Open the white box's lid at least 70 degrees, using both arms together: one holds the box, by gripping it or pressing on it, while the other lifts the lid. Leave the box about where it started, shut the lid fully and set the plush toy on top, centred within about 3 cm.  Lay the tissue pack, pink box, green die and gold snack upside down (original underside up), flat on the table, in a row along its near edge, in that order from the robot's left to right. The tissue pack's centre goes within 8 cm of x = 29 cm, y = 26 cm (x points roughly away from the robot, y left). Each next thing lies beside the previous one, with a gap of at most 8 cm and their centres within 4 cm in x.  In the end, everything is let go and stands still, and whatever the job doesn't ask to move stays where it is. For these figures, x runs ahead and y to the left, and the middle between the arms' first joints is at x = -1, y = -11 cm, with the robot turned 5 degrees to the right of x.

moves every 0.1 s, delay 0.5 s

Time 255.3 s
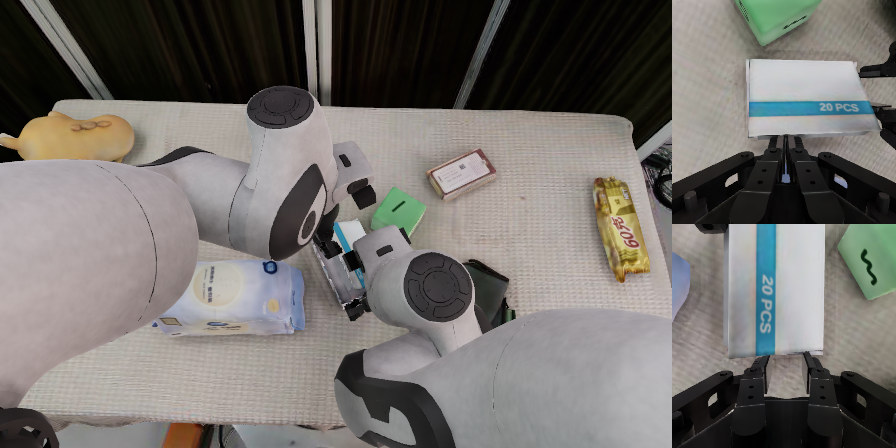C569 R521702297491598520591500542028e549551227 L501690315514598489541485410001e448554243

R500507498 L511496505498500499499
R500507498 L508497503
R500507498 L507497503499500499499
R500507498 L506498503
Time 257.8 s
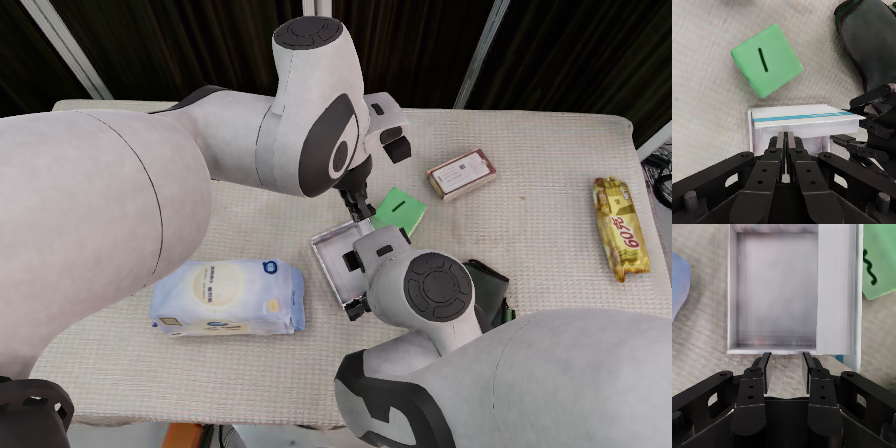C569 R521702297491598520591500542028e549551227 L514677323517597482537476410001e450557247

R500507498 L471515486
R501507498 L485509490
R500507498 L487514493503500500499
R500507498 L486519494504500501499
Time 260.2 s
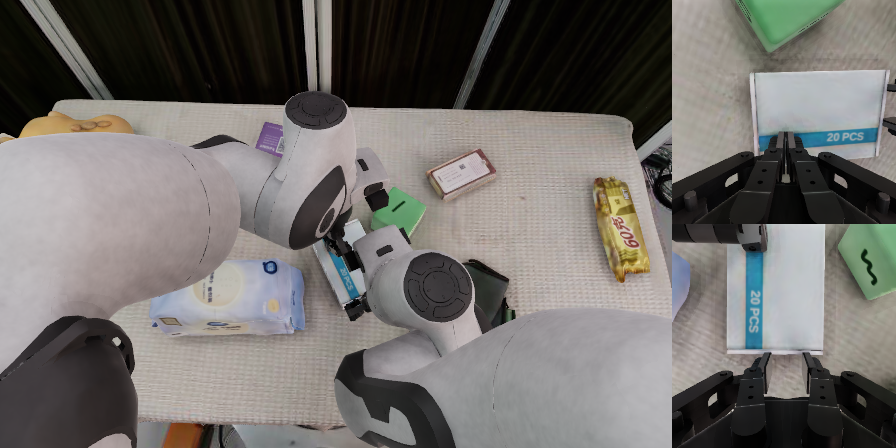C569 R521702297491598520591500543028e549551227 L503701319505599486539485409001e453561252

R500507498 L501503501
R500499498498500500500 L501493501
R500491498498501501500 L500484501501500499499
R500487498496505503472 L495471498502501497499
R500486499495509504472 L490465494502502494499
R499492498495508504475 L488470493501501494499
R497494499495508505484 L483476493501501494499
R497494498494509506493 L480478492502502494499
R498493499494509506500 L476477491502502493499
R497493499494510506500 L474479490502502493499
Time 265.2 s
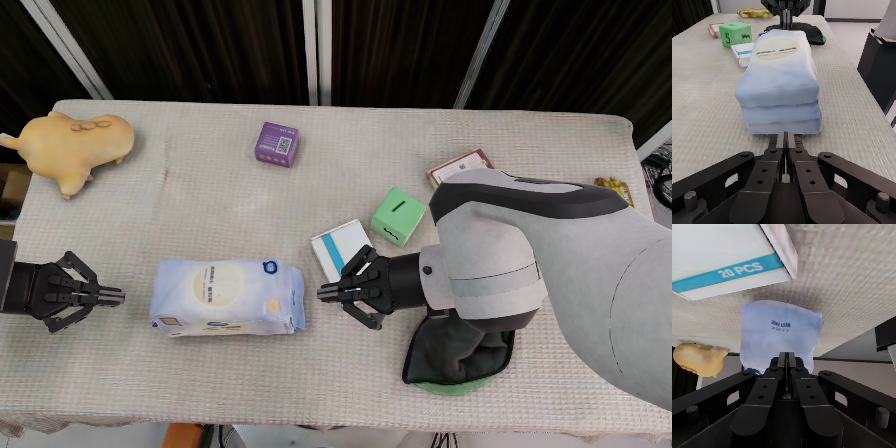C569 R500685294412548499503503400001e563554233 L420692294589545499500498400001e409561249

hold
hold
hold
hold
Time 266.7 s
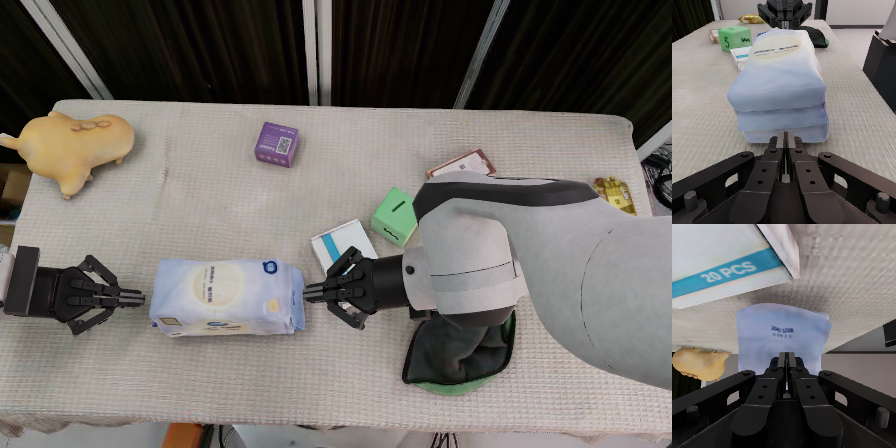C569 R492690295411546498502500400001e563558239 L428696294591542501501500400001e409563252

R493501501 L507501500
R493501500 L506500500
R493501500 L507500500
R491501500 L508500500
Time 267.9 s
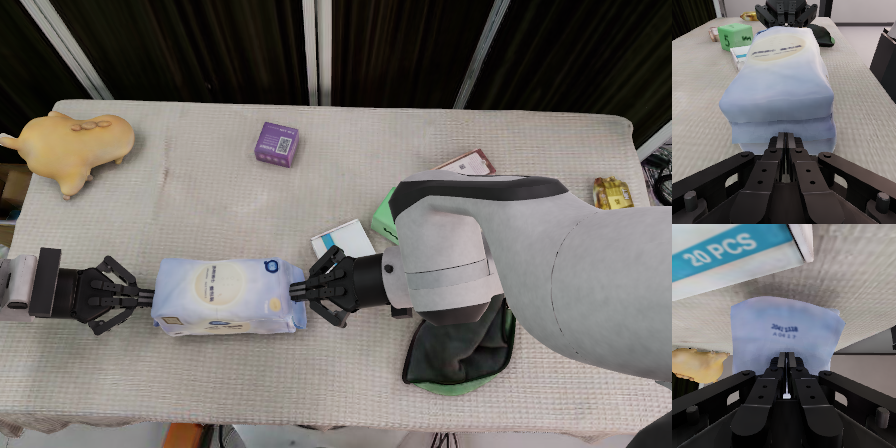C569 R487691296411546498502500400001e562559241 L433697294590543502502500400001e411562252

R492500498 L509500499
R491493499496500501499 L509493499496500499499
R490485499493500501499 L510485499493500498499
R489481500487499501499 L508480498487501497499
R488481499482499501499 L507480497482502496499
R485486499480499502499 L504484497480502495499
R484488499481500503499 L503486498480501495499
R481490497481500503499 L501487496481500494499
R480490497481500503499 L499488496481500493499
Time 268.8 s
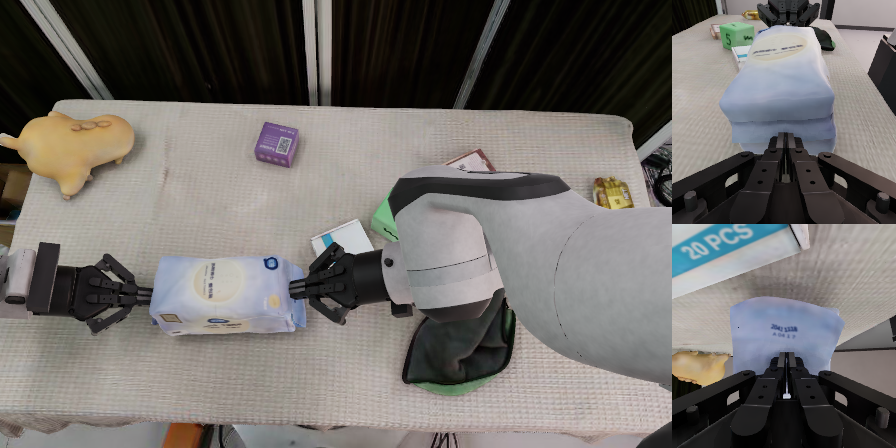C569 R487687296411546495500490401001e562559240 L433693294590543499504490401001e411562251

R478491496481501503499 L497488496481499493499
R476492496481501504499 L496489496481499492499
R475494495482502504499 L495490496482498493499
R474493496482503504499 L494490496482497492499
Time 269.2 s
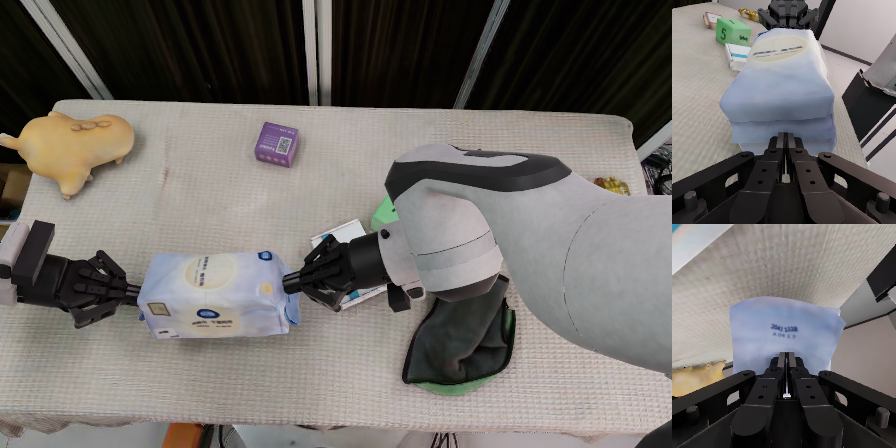C569 R485682297410541485500465406001e562559241 L431689293592538489503465406001e411563252

R473494495482504503499 L492492495482497492499
R471494494483504504499 L491492495482497492499
R470495493483505504499 L490493495482496493499
R470496493483505504499 L490492495482495493499
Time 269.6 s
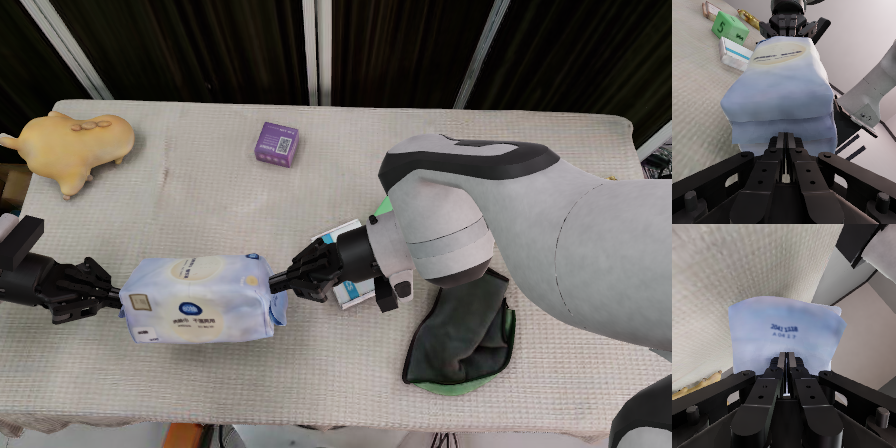C569 R480679296408532477499440420001e562562245 L426685291595527482502440420001e407567256

R469496492483505503499 L489493494482495493499
R468496493483506503499 L488494495482494494499
R468497492483507503499 L488495496483494494499
R468498491483507502499 L488495495483493494499
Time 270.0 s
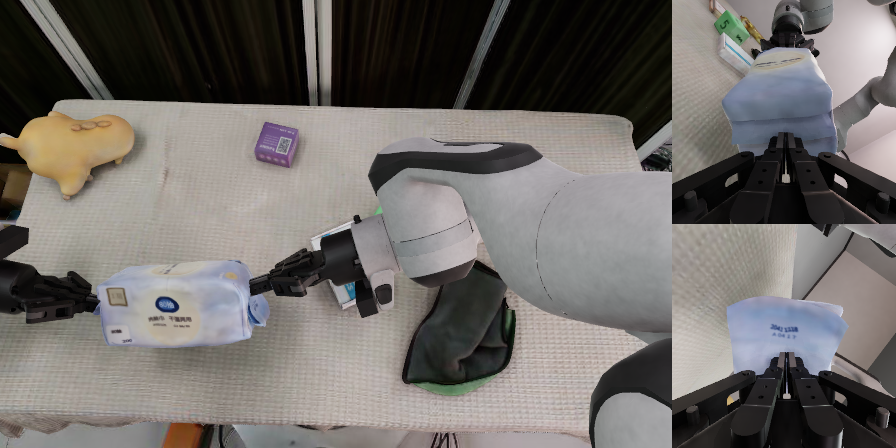C569 R471678294405520476498418442001e562566249 L418683288598512484500419442001e400574259

R467498491483507501499 L488496494483493495499
R467497492484508501499 L487497494483493496499
R468498491484508500499 L488496495483494496499
R468500490484508500499 L488497495482494496499
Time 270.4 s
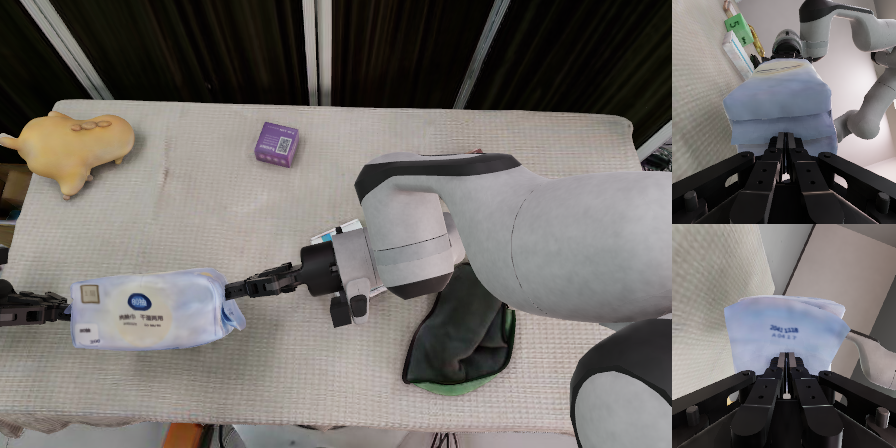C569 R462677292402510481497406466001e561569252 L409681285600502492499406466001e394579259

R468500490484508500499 L488499494482493497499
R467499490483508499499 L488498494483493498499
R468500489483507498499 L488498494483493499499
R469499490484507498499 L489498495482494499499
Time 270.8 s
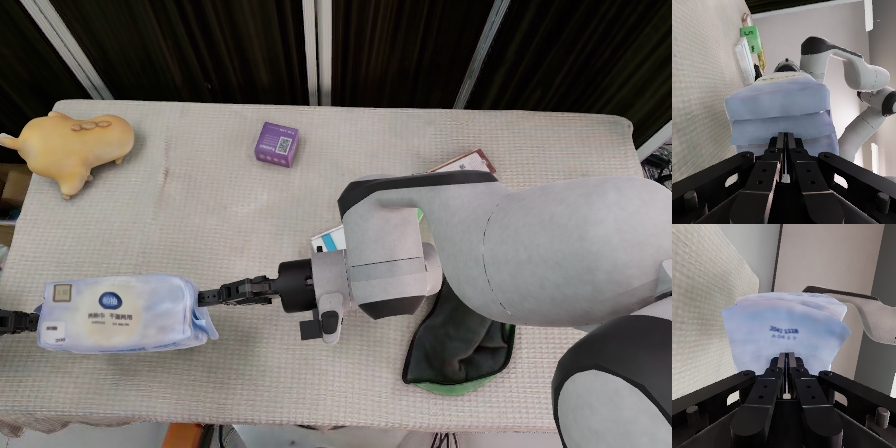C569 R454677290401506490496401488001e559570253 L401680282600497503498401488001e390582258

R470500490484508498499 L489499495482494499499
R470501489483507498499 L489499495482495500499
R470501488483506498499 L489500495482495501499
R470501489483506497499 L489500496483495502499
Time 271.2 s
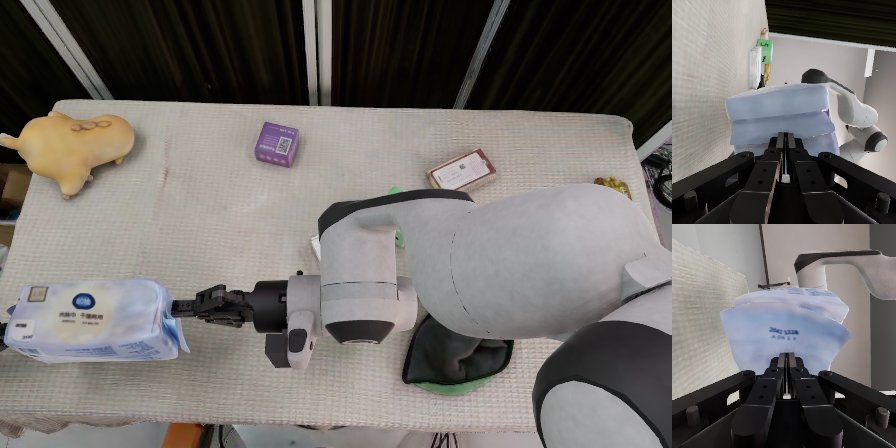C569 R444679286400506502494402518001e555571254 L390680279599499517496402517001e386583256

R472502489483506496499 L491501497482496502499
R473502489483506497499 L492502497482497501499
R474502490483505497499 L493503498482497502499
R474503490483504497499 L493504498482497502499
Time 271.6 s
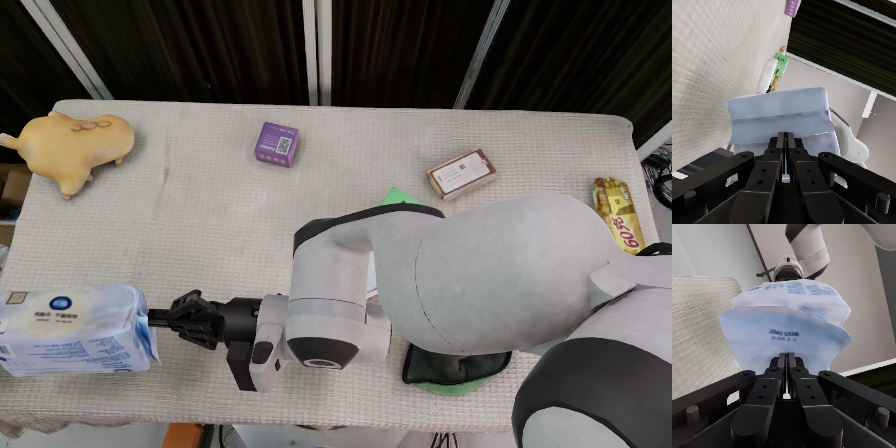C569 R436680284401511510494409540001e551571254 L383681277597506525495409540001e385582254

R475502491482504497499 L494504498481498502499
R477502491482504498499 L496503499481499501499
R479504490482503498499 L498505499481501502499
R480504492482502498499 L499506499481501501499
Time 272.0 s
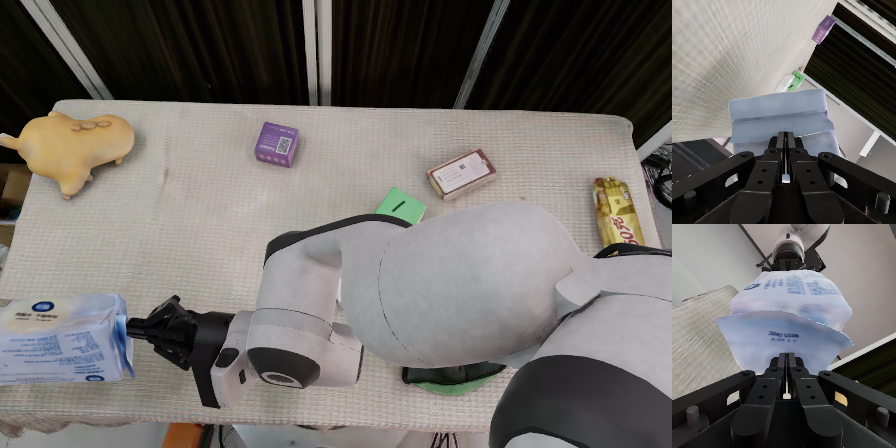C569 R428683281403519516495423563001e547572253 L374682275594518529496422563001e387580253

R481504493482502498499 L500508500481501501499
R482504493481502499499 L501509500481502500499
R485506493482501500499 L504510501481503499499
R487505495484500501499 L506509502484502499499
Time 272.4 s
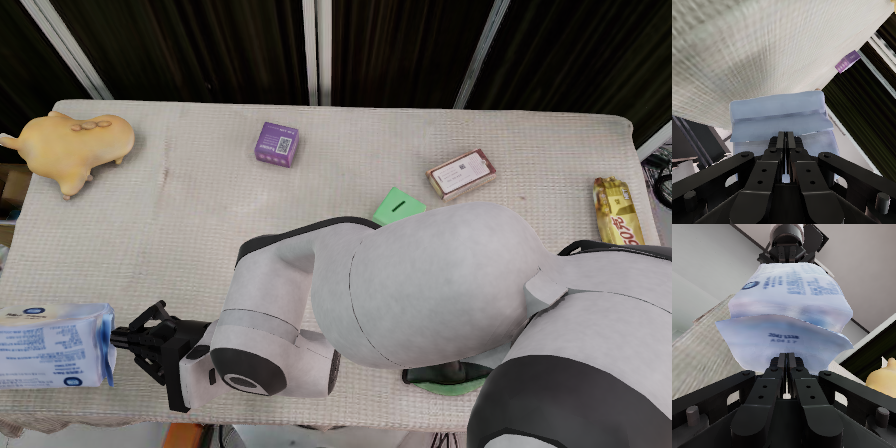C569 R422687278406530516497446584001e544575255 L368685274591533525496446584001e389579255

R488501497489500502499 L508507501489501498499
R489498497495500502499 L508505499494501498499
R489498496497500502499 L508504499497501498499
R489499496498500502499 L509506500497501498499
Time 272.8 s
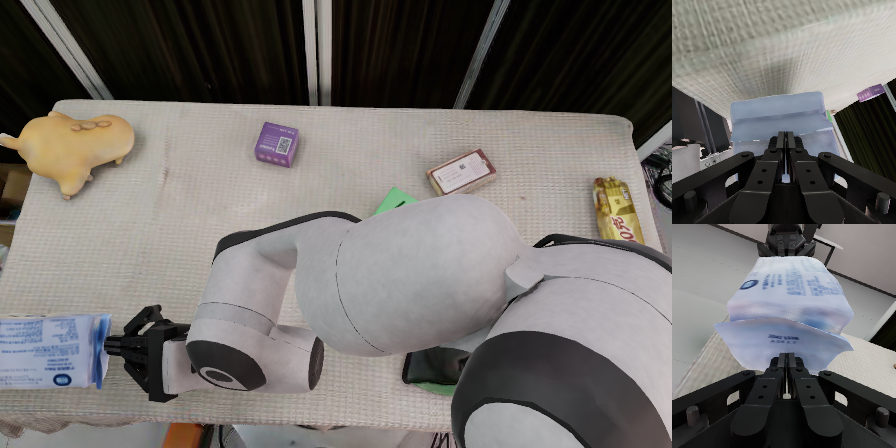C569 R419691276408537511499469595001e543579258 L365688274590541515498468595001e391581258

R490500498498500502499 L509506501497501498499
R490501498498499502499 L509507501497501498499
R489498498 L509504501
R489495498 L509501501
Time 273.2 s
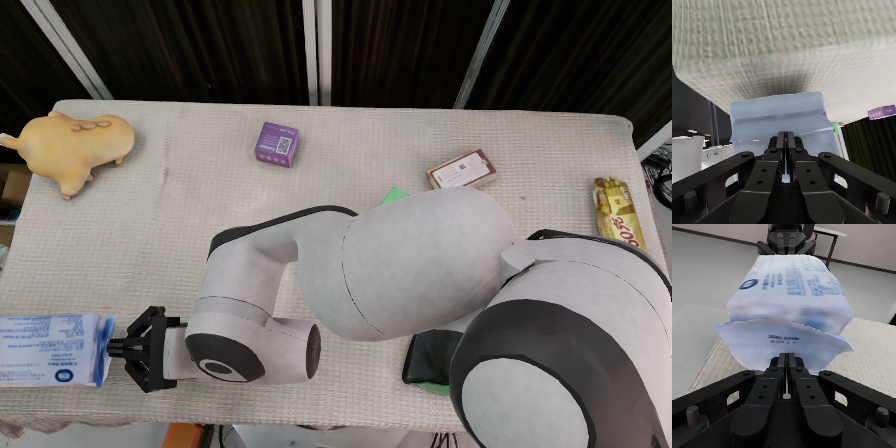C569 R418695275408538507500482598001e543585262 L364692274590543509499482598001e392584262

R490493498 L509499501
R490493498 L509498501
R490493498 L509498501
R490493498 L509499501
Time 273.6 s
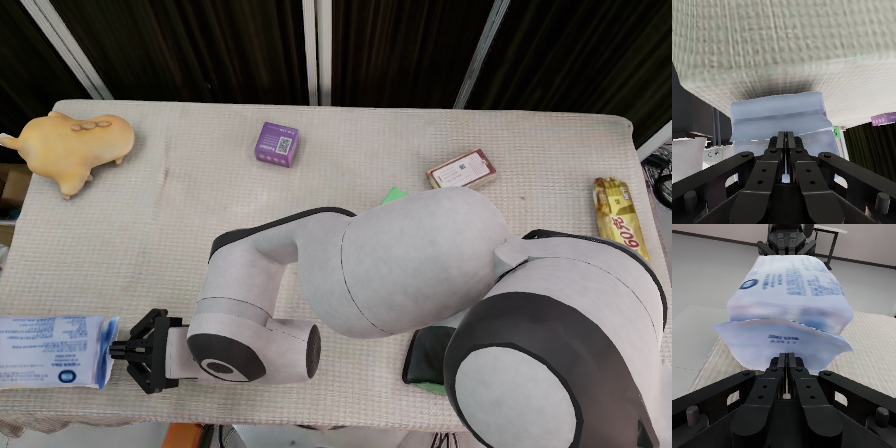C569 R418698275408539506500485599001e543586263 L364695274590544507500485599001e392586262

R490493498 L509499501
R490493498 L509499501
R490493498 L509499501
R499493498 L501499501
R508493498 L493499501
R523493498501498502540 L481497501500501498540
R535495500503496501540 L470495501501501499540
R531495502503496501540 L473494501501501499540
R527492503505492502540 L488486507503501499540
R527490503507487502540 L501478513505502499540
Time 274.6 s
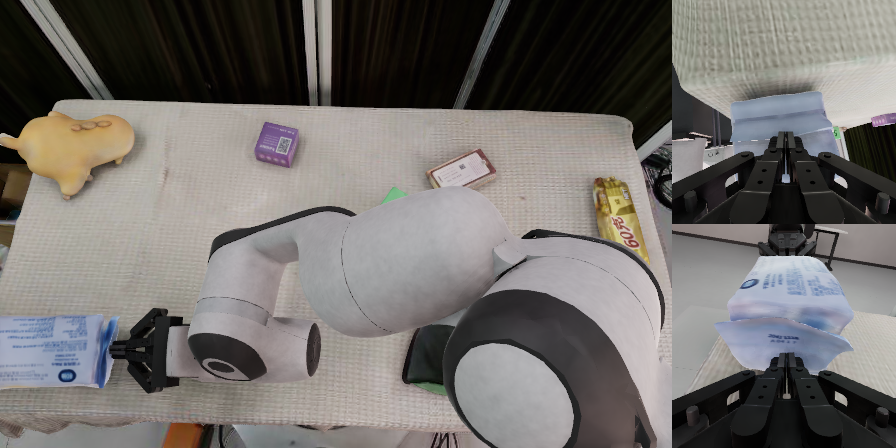C569 R419697275407538505499485599001e545586263 L363695275590543507500485599001e390588262

R525491505505490501540 L503478513504502499540
R526491508506492501540 L510480511504502499540
R524490505508489502539 L519483511505502499537
R523490508506489501531 L521482513505502500528
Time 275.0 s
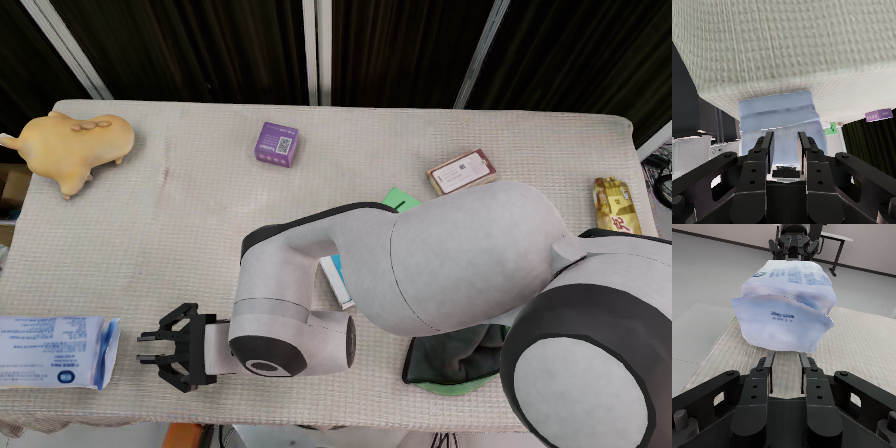C569 R431696276407536502494480598025e553582262 L354693275591541507500483598027e385591260

R525489512506490501522 L522482514504501500519
R525490510507489501514 L523484512505501499511
R522490509506490501506 L522487511505501499500
R524490511506490501500 L523487513505502500500
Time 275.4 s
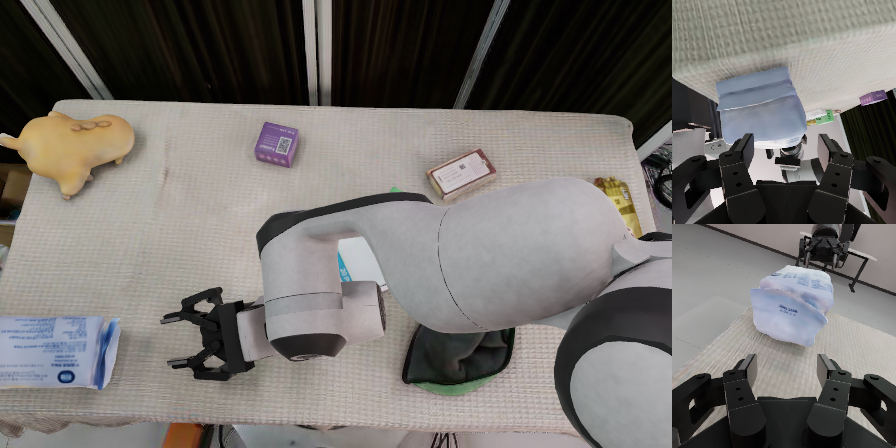C569 R441693278407535491479469593058e560578259 L357684281592539508502475597061e387587259

R525491511507488501500 L525486515505502500500
R522491512506490501500 L523488513504501499500
R523490513506490501500 L524489514505501500500
R524491512508489501500 L525489514506501499500
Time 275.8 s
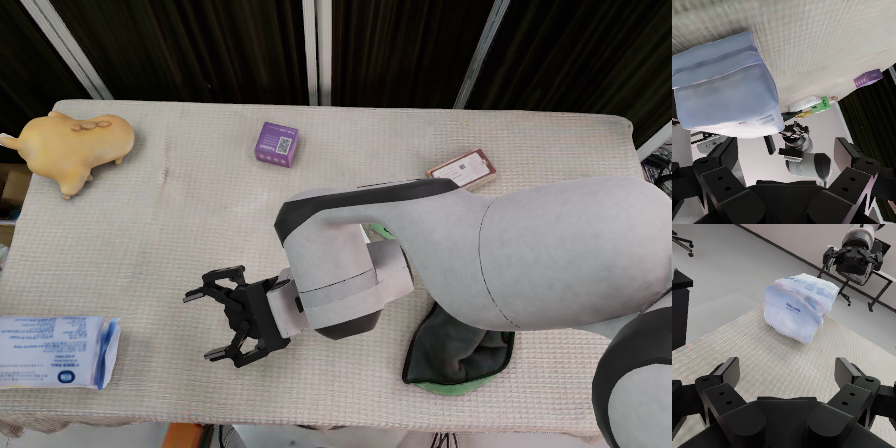C569 R453688283409536479464458584084e564572255 L367676287593536508505467594085e394578258

R522491514506490501500 L525491513505501499500
R522491514506490502500 L525492514504501499500
R523493513507488502500 L526492515505501499500
R521493514506491501500 L525492513505502500500
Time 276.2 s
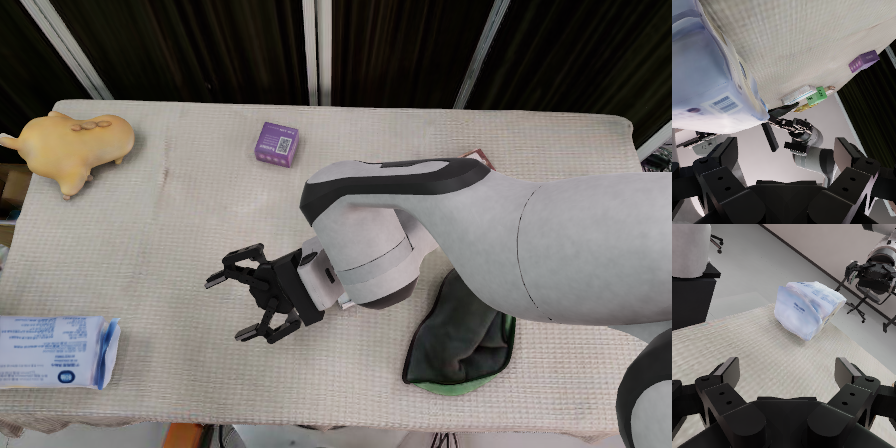C569 R461685287412537470454451574084e566570252 L376671292594534508507461592085e399573257

R523493516507491501500 L526493514505502500500
R524494514508489501500 L526494515506501499500
R521492514506490501500 L525495513505501499500
R521493515506490502500 L526496513504501500500
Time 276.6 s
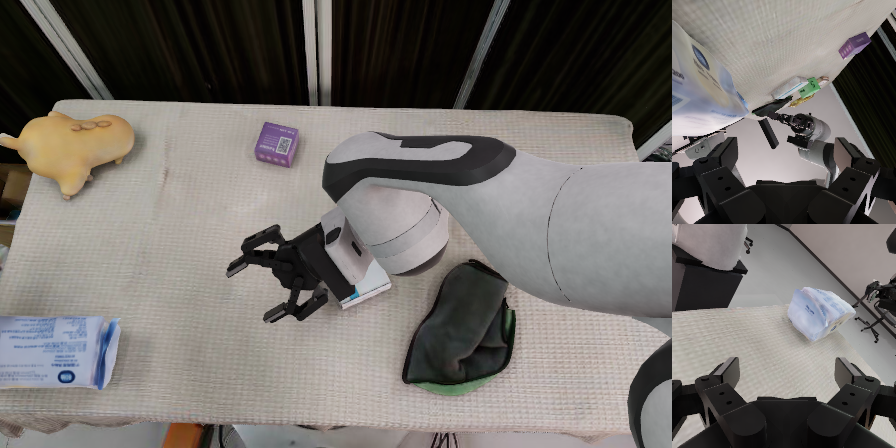C569 R471682292417540460444443559084e568569251 L386667298595531509507453588085e403568255

R523496516508488502500 L527494515505501499500
R522496516507490501500 L526496514505501499500
R522495516506490501500 L526498514505501499500
R522496515507489502500 L527498514506501499500
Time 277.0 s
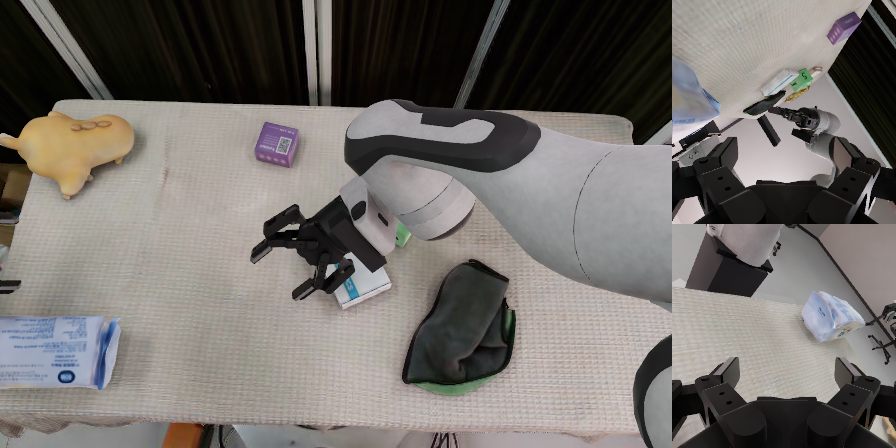C569 R481679299423544453437436544084e570569251 L398664304595529508509446584085e408564253

R520497516506490501500 L526497513505501499500
R522497517507490501500 L527499514505502500500
R523497517508488502500 L527499514505502499500
R520497516507490502500 L526500513504501499500
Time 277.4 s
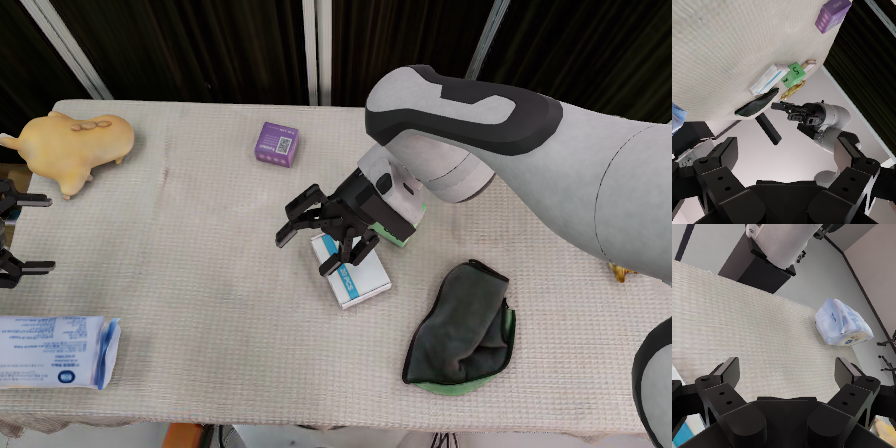C569 R492677305432549445431431524084e571572253 L410662311596526508510439579085e413562252

R521499517506491501500 L527501513505501499500
R523501517508489501500 L528500513506501499500
R520498517507490501500 L526500512505501499500
R521499517506490502500 L527502513505501500500
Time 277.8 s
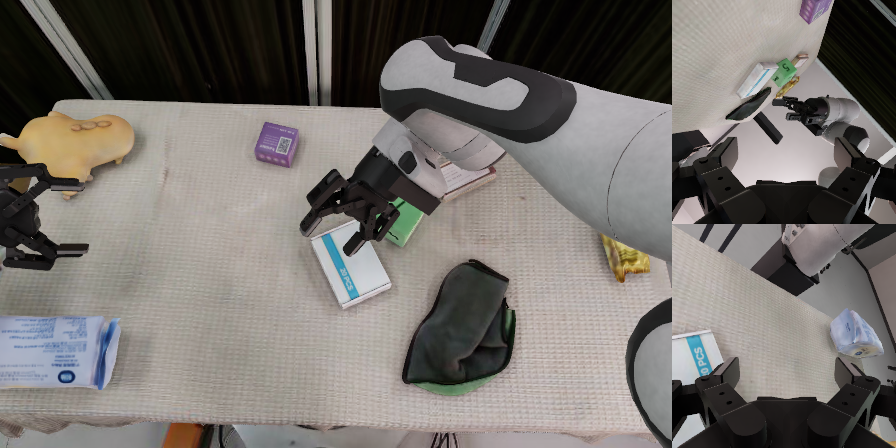C569 R502676312441555441430429505084e572574255 L422661317597524507511433573085e416561252

R524502518508488502500 L527502513506501499500
R521502516506490501500 L525502511504501499500
R521501516507490501500 L526503511504502499500
R524503519509487502500 L527504512506502499500
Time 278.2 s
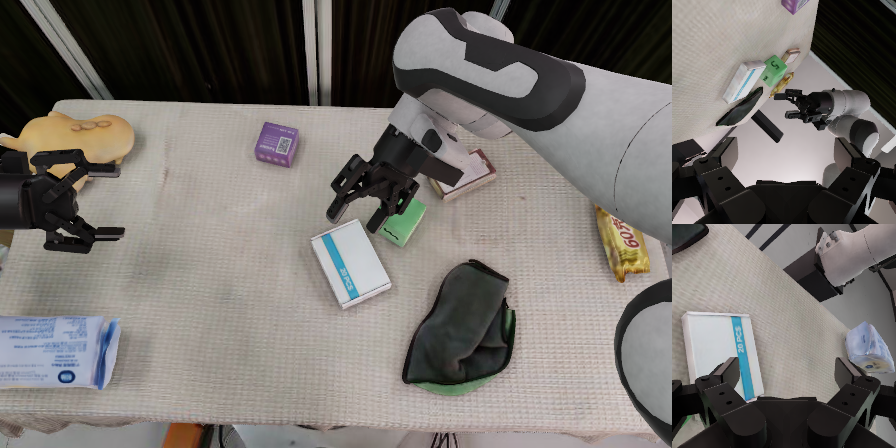C569 R511676318448560439431429489084e573577258 L432661321597521507511428568085e419561253

R518502516506491501500 L522504510505502499500
R519503515506490501500 L523505510505502499500
R523507518509486502500 L523503511507502498500
R516504515507491501500 L519502509504501499500
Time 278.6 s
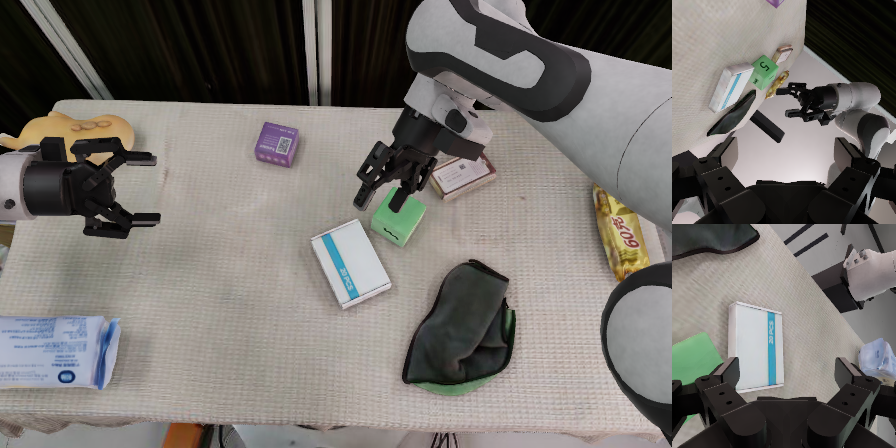C569 R522676325458566438436430469084e573582261 L444662327598519506511422561085e422561255

R516504513506491502500 L521505508504501499500
R522508516509486502500 L522503509506502498500
R526510522511485501500 L529505510507503498500
R524511520511485502500 L530507510508503499500
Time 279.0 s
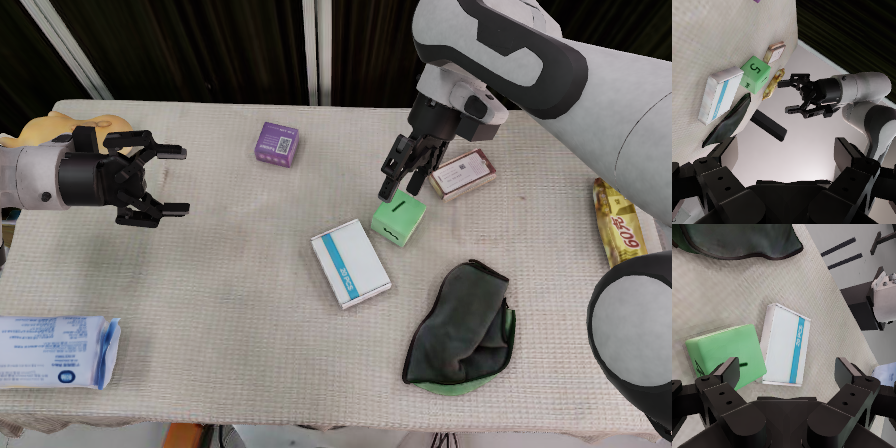C569 R530678331467572439443433453084e573585262 L453663330599516505511417555085e424562257

R521512517511485502500 L525504508508502498500
R520512516511485502500 L522503506507502498500
R519513514511485502500 L521504506507503498500
R518513513511485502500 L521504506507503498500
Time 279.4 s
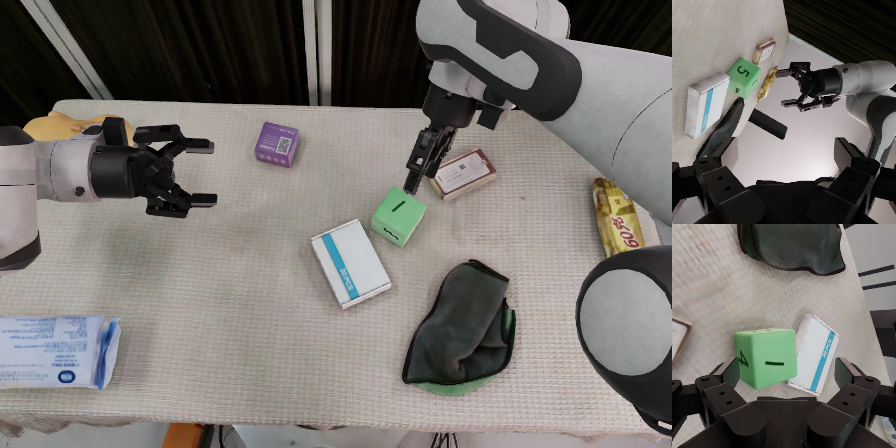C569 R539681337476579443453440435084e573587264 L463664334599513503510412547085e427564259

R515513511511484502500 L519503505508503498500
R513513510511485502500 L516503503508502498500
R510513507511485502500 L514502502507502498500
R509512506511485502500 L513502502507503498500
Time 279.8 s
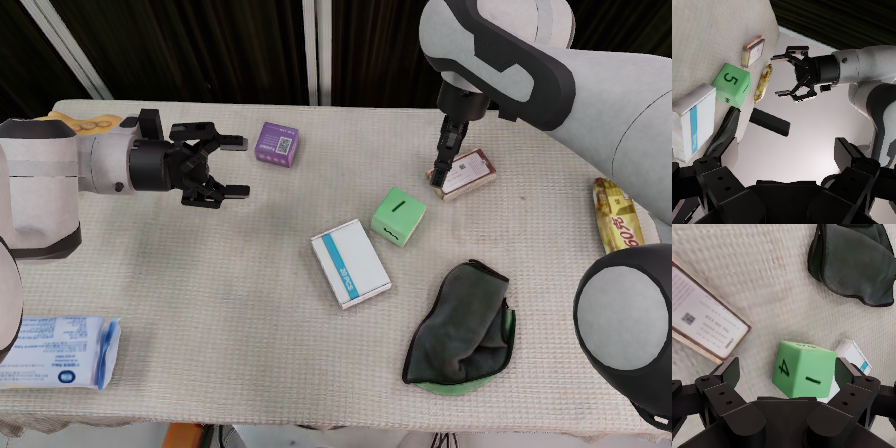C569 R550687346488588454474452416084e573588264 L476666337600509500509407535085e430567263

R506511505511485502500 L512501502507503498500
R505510504512485502500 L511501501507503498500
R502505501507491501500 L506501500504502499500
R502505500507491501500 L505501500504502499500
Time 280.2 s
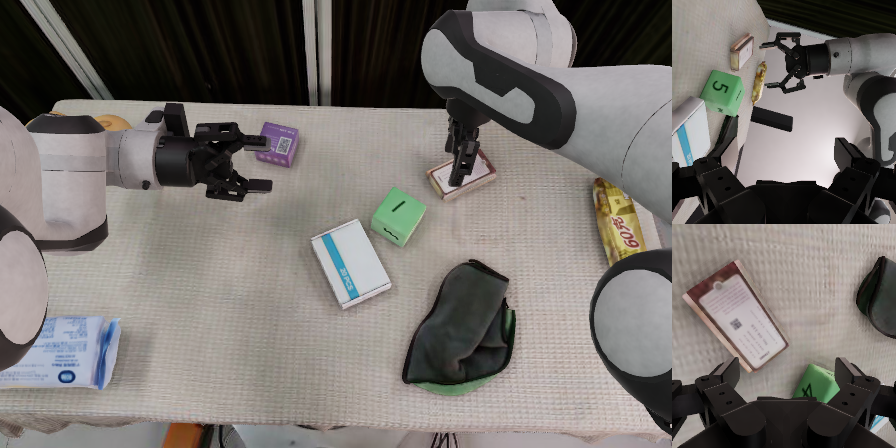C569 R556692350496594467496466406084e575585262 L483666338600506497506403523085e432570266

R500505503508488502500 L505501501506502498500
R500506501507492502500 L505501500504502498500
R502505498506492501500 L505502500504502499500
R500504503508489501500 L505500500506502499500
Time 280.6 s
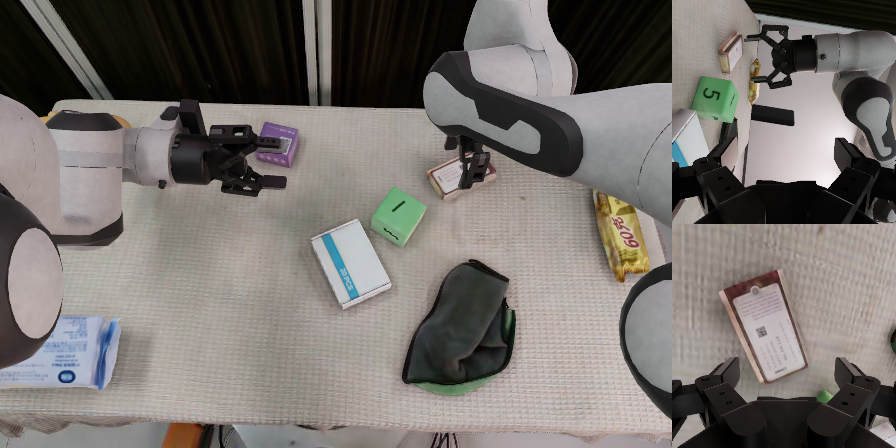C569 R559696352499598479514479403084e577581259 L487667338600504494504401515085e432572267

R498505500507490502500 L505500499505503499500
R500505499506492502500 L504502499503502499500
R501504501506493501500 L504502500503502499500
R499502500504496501500 L503500500
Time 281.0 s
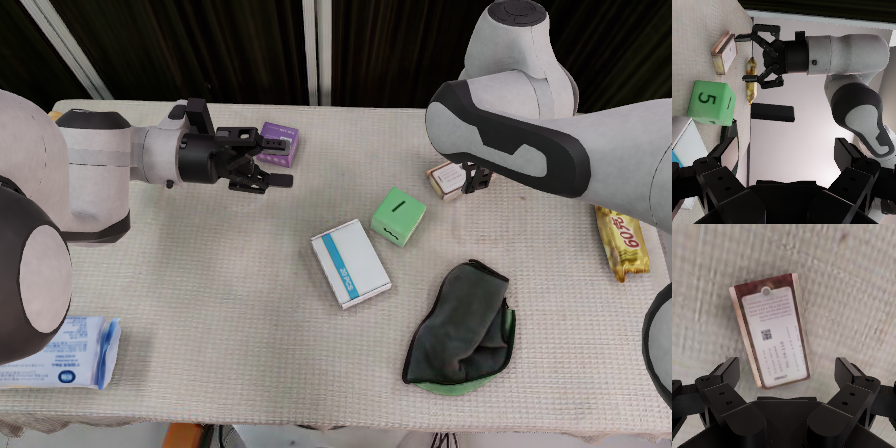C569 R560698353501599488528488405084e579578257 L489667338600502492502400508085e433574269

R497500498
R499498500
R499498500
hold
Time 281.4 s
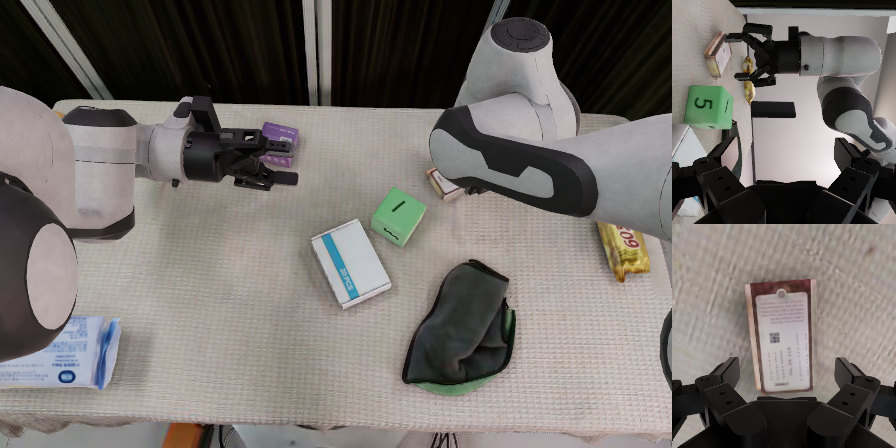C569 R560701353501600498541498409084e580577255 L491667338599500489500400501085e433575270

hold
hold
hold
hold
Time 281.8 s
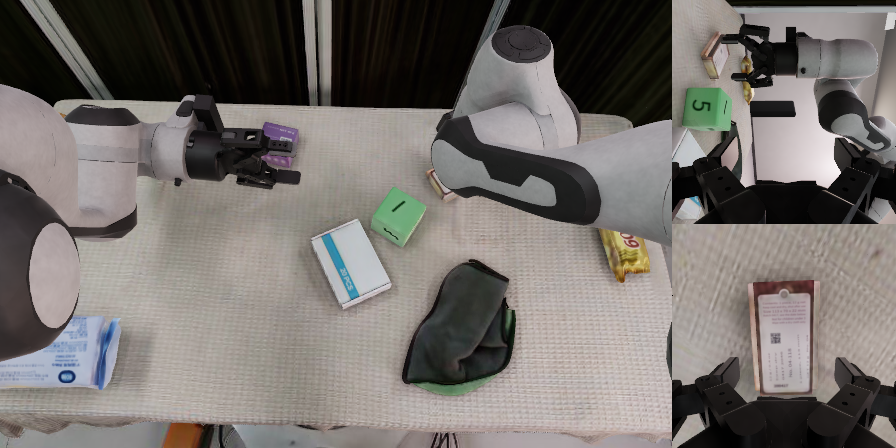C569 R560701353501600500543500410084e581576254 L492667339599500488500400500085e433575270

hold
R500503501
R500506501500499500500
R500510502500498500500
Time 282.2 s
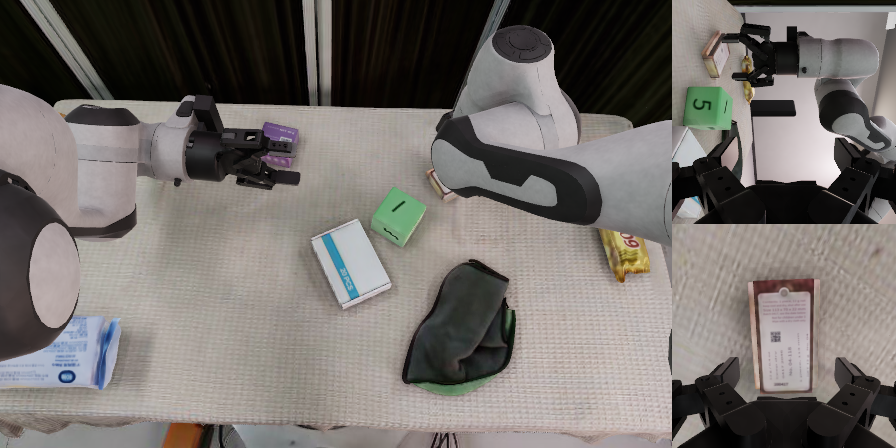C569 R560701353500600500543500410084e581576254 L491667338599500488500400500085e433575270

R501511503
R501508503
R500506502
R500506502
R500508502
R501508502
R501506502
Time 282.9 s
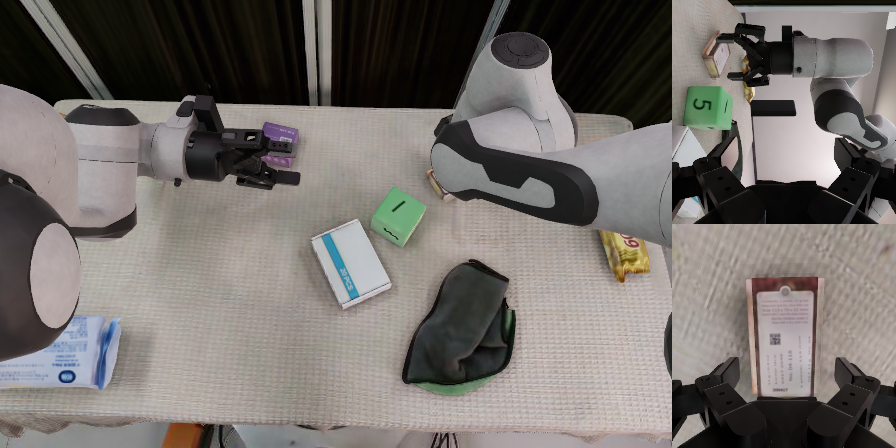C569 R560704353499600500544500410084e582578256 L492667338599500488500400500085e433575270

R501503502500499499460
R500502502500499499460
R500502501500500499460
R501502501500500499460
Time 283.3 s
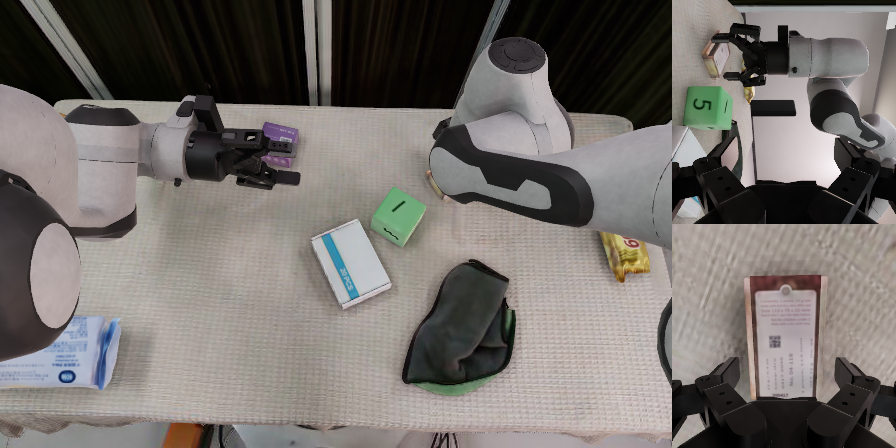C569 R559707353499600500544500410084e581579256 L492667338599500488500400500085e433575270

R501502501500500500460
R501502501500500500460
R501502501500500500460
hold
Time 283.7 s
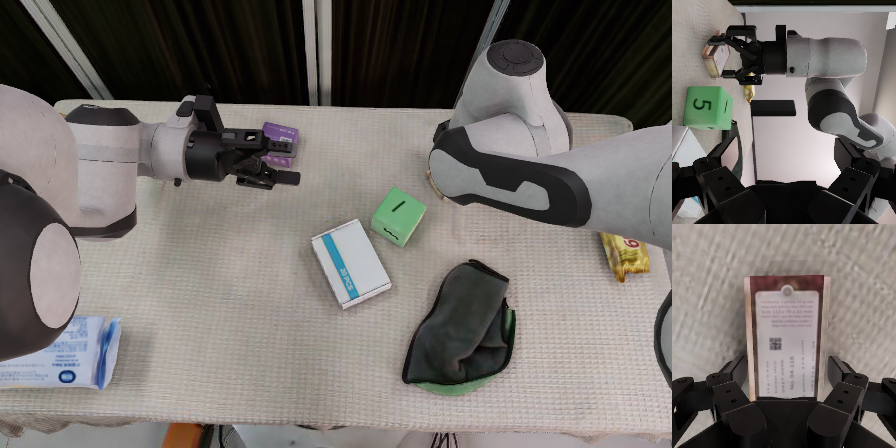C569 R559707353500600500545500411068e581580257 L492667338599500488500400500085e433575270

hold
hold
R500492500499499501490
R500483500
